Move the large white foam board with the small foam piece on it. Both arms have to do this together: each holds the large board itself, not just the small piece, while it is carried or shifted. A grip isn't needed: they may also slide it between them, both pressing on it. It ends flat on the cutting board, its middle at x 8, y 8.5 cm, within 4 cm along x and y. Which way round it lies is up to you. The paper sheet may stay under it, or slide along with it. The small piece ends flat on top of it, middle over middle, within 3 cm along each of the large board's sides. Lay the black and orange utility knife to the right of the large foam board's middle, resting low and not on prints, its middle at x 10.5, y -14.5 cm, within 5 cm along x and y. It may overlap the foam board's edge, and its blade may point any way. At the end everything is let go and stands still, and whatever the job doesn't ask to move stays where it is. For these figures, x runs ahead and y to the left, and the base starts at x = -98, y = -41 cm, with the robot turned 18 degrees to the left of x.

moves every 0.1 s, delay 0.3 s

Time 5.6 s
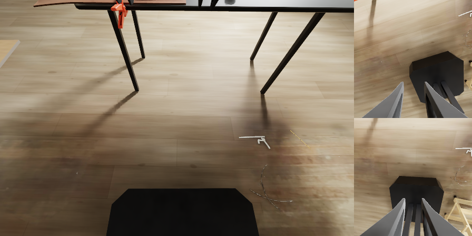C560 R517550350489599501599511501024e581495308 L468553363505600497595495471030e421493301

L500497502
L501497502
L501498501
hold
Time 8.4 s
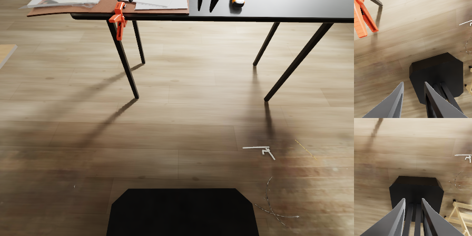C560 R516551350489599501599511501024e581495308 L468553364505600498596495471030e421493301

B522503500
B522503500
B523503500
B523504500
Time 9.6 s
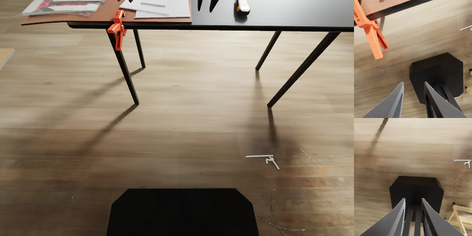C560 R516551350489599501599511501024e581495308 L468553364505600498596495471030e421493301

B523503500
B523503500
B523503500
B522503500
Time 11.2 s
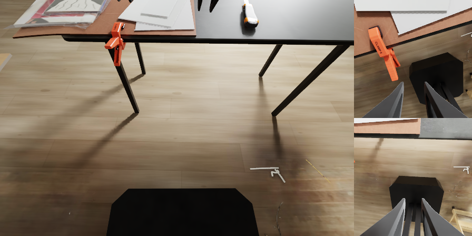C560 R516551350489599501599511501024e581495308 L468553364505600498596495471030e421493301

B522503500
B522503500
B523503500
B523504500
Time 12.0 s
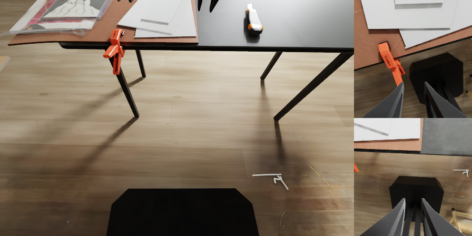C560 R516551350489599501599511501024e581495308 L468553364505600498596495471030e421493301

B523503500
B522503500
B522503500
B522503500
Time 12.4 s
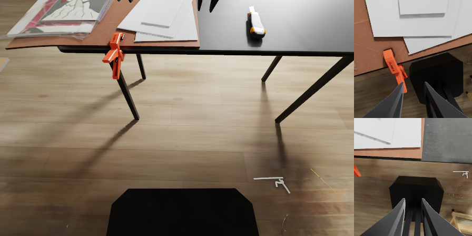C560 R516551350489599501599511501024e581495308 L468553364505600498596495471030e421493301

B522503500
B523503500
B523503500
B523503500
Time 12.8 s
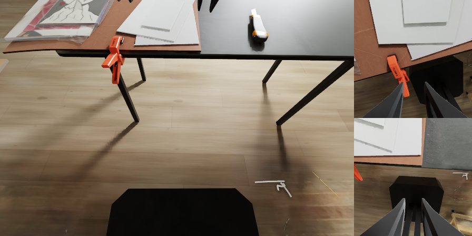C560 R516551350489599501599511501024e581495308 L468553364505600498596494471030e421493301

B523504500
B523504500
B523504500
B523503500
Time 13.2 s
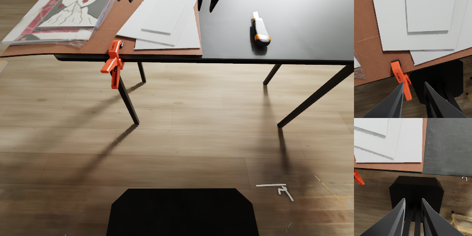C560 R516551350489599501599511501024e581495308 L468553364505600498596494471030e421493301

B523503500
B522503500
B522503500
B522503500
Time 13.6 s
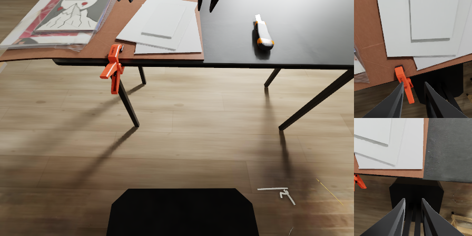C560 R516551350489599501599511501024e581495308 L468553364505600498596494471030e421493301

B522503500
B523503500
B523503500
B523503500
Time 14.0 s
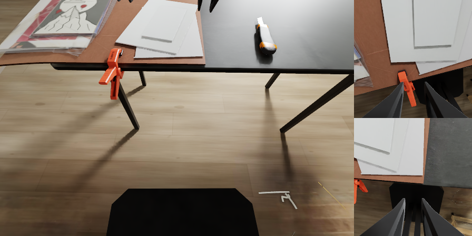C560 R516551350489599501599511501024e581495308 L468553364505600498596494471030e421493301

B523503500
B523503500
B523504500
B523504500
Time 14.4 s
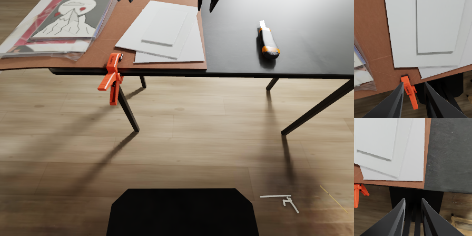C560 R516551350489599501599511501024e581495308 L468553364505600498596494471030e421493301

B522504500
B522503500
B522503500
B522503500
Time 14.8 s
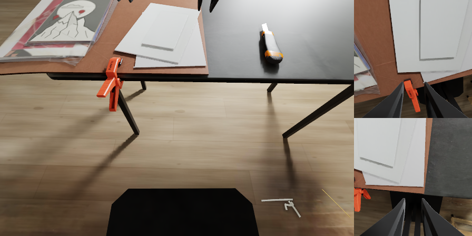C560 R516551350489599501599511501024e581495308 L468553364505600498596494471030e421493301

B523503500
B523503500
B523503500
B523503500
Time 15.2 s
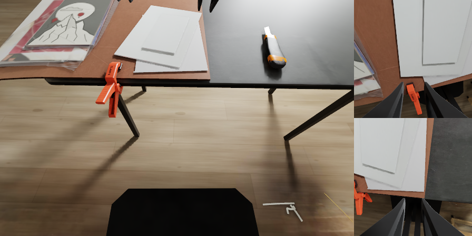C560 R516551350489599501599511501024e581495308 L468553364505600498596494471030e421493301

B523503500
B523503500
B522503500
B522504500
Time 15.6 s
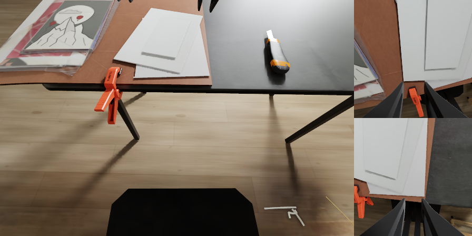C560 R516551350489599501599511501024e581495308 L468553364505600498596494471030e421493301

B522504500
B522504500
B523503500
B523503500
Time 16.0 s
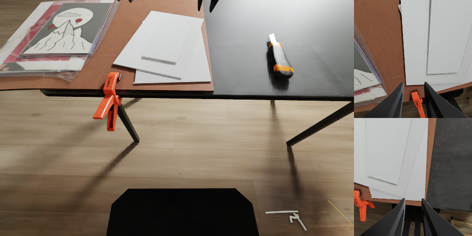C560 R516551350489599501599511501024e581495308 L468553364505600498596494471030e421493301

B523503500
B523503500
B523503500
B518503500
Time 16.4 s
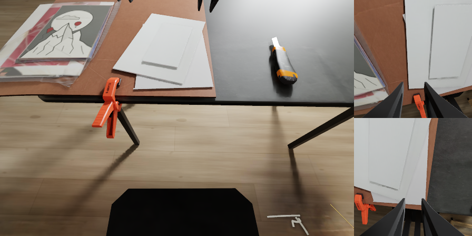C560 R516551350489599501599511501024e581495308 L468553364505600498596494471030e421493301

B513502500
B508501500
hold
hold
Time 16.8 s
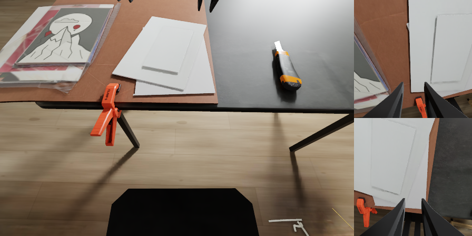C560 R516551350489599501599511501024e581495307 L468553364505600498596494471030e421493301

hold
R500514500 L499514500
R499529500 L499530500
R498541498 L498541498
R498542497 L496548495497500501500e503514506
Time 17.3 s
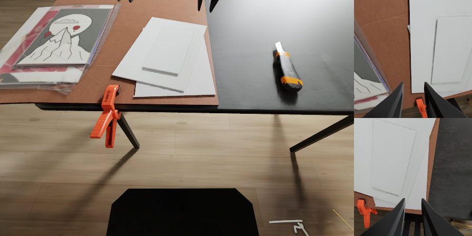C560 R516554351489599501599511501024e581498309 L468554365506600500596494472030e421495302

R497535498e499521505 L495543495e504510505
R497528499e499517504 L494535495497500503500
R497521497 L499526496
R498520498 L499525497
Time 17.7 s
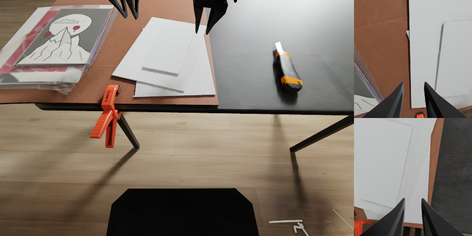C560 R516569351489599501599511500024e581506311 L467568365506600499596494473030e422499304

R498518499 L499523498
R498515499 L499520498
R498511499 L499517498e505502503
R498508500 L500514498e506500502
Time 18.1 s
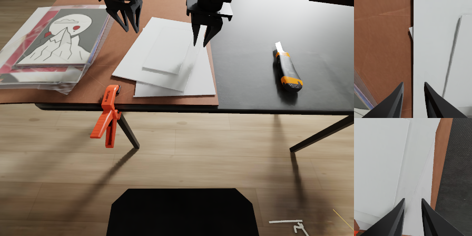C560 R516575350489599500599511500024e581511312 L467574365507600498596493472030e422502304

R498507501 L500511498
R498509500 L500509500
R498510500 L500509500
R498509500 L499512500
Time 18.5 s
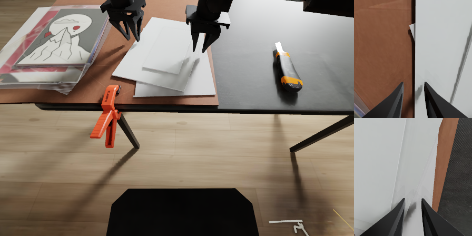C560 R516579350489599499599511500024e581513312 L467579364505600498596494472030e423503305

R498506501 L499513499
R498505501 L499510499
R498505501 L499508499
R498505501 L499507499
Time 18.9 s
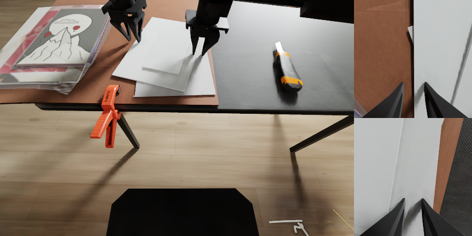C560 R516581350489599500599511501024e581515312 L467581365506600498596494471030e423504305

R498505501 L499507499
R499505500 L499507499
R499505499 L499507499
R499504499 L499506498
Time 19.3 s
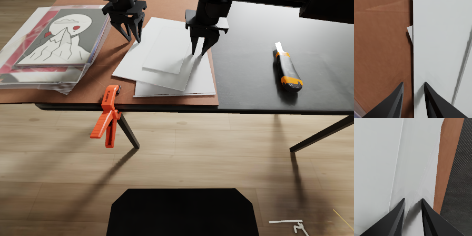C560 R516581350489599500599511501024e581515312 L467581365506600499596494472030e423504306

R499505499 L499506498
R499504499 L499506498
R496501500 L504502497
R493498501 L509498495
R488498503 L514498495
R484498506 L518498496
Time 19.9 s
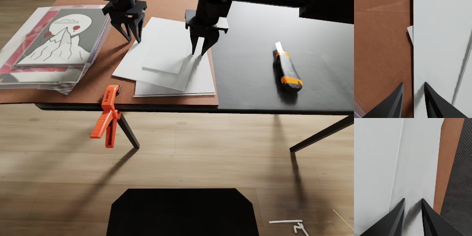C560 R516581350489599500599511500024e579515313 L467581365505600498596495473030e424504306

R486499506 L520498496
R489499507 L520498496500503498500
R487499507 L514499498500503498500
R485499507501497500500 L508499499
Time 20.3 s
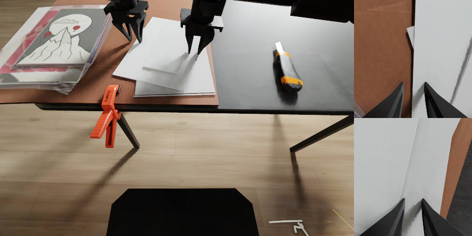C560 R512581352489599499599511499025e576515313 L469581365504600499597496475030e425504306

R481499510501496500500 L499499504499501499500
R479499512501497500500 L495500507
R480499508 L497500505
R482499506501497500500 L498501504499501499500
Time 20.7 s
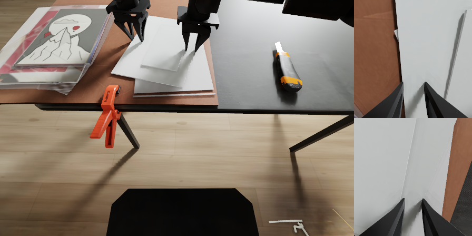C560 R510581355489599499599511500025e573515314 L468580367504600500597496474031e426504307

R483499505500496500500 L499501502
R482498505500497500500 L498501503
R484499504501497500500 L500501502499501499500
R485499503501497500500 L501501501
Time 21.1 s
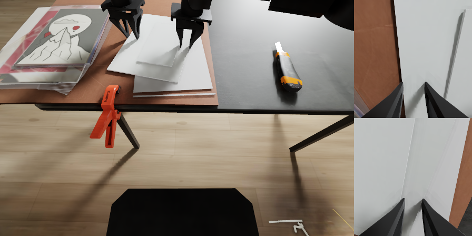C560 R506581359489599499599511501025e567514315 L464581370504600499597495476031e426504307

R488499500 L504501499
R487498500501497500500 L504500499
R487498501501497500500e486494500 L503500500
R485498501500496500500e484493500 L502500501
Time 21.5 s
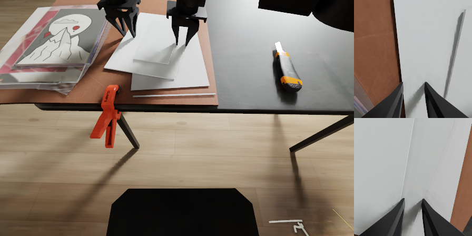C560 R504581361489599499599511501025e563514315 L462581372505600499597495477031e426505307

R487498499500497500500 L504500499
R490499497 L506500498
R491499496 L507500497
R491498496 L507500497
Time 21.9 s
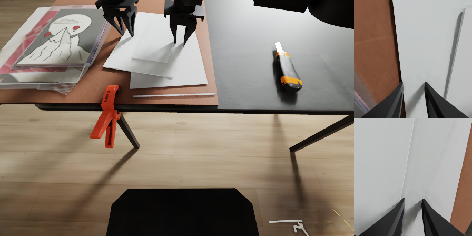C560 R502581363490599500599510502025e561513315 L460581373505600499597495477031e426505307

R491498496 L507500497
R491498496 L507500497
R491499496 L507500497
R491499496 L507500497
R496497495 L503498498
R501496494 L498497499
R503490493 L495491500
R504484493 L494485501
R506471495 L496481502
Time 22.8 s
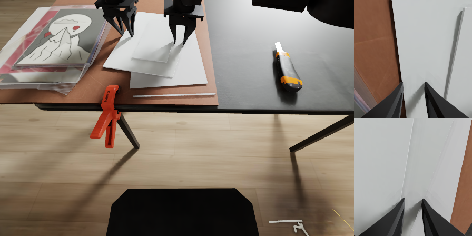C560 R502581363490600500599510503025e561512315 L460581372505600498597494476031e426505307

R508458498 L496479503
R509454501 L497476504503499500500
R522470497501501500506 L497474504503499499500
R533486490500502499506 L497474503
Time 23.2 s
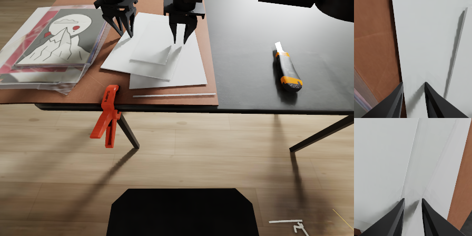C560 R503572360490599499599510505025e565508314 L460579371505600495597494475031e425504306

R539493486499502499505 L497476502
R537495485500501499508 L497476501
R536495485500501499508 L498475499
R536496485500501499505 L497475497
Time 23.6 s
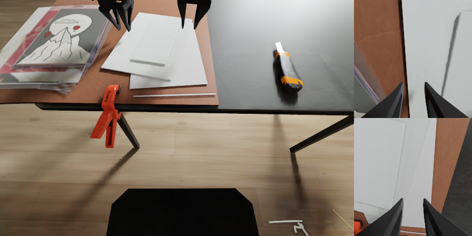C560 R514567357491600499600509502032e574503312 L459574372504600496597495476031e425502306

R538497486500502499508 L497476496
R539497485500502499507 L497478495e492483491
R538497485 L497479494e492483491
R538496485500501498507 L494479493
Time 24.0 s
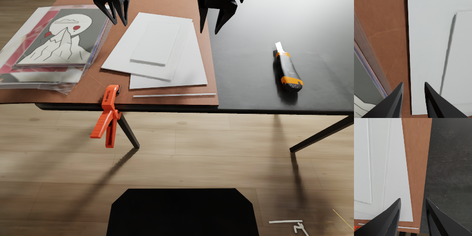C560 R525567353492600499600508500040e585502309 L457570371504600497597496476031e423499304

R539497485500502498507 L493482492
R537496486501502498505 L493484491
R539497485501502499508 L494483491
R539497485501502499508 L495482491
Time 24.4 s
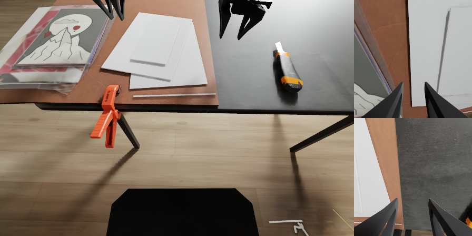C560 R540568348495600499600505498049e598501303 L456566369505600497597495476031e421496302

R539497486501502498505 L494482491
R538497487501502498508 L494483491
R537497486501501498507 L494483490
R536496487501501498505 L494484491
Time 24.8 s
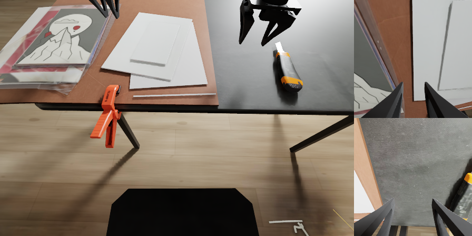C560 R553568343496600499600504495057e608501297 L454563367505600497597495476031e418494300

R525496490 L496486493
R519496492501501499507 L497487494
R518497493501501499507 L497487494
R521496492501502499505e512490484 L497487494
